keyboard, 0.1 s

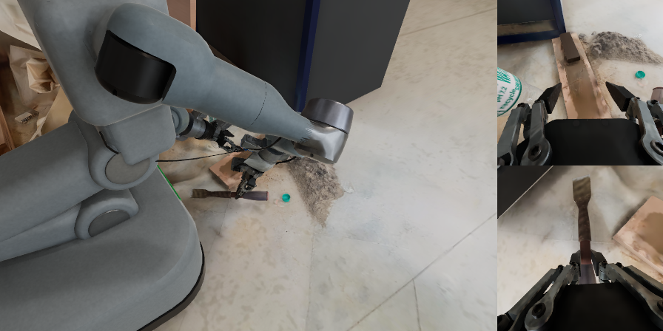R -42 936 713, -46 88 -9, 6 13 99, 20. L -42 866 898, 65 68 35, 47 1 -88, 83. Camera 993, 0 74 67, 100 0 0

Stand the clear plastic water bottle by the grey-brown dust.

R> d3 r3 s4 e1 x20 L> a7 s4 z4
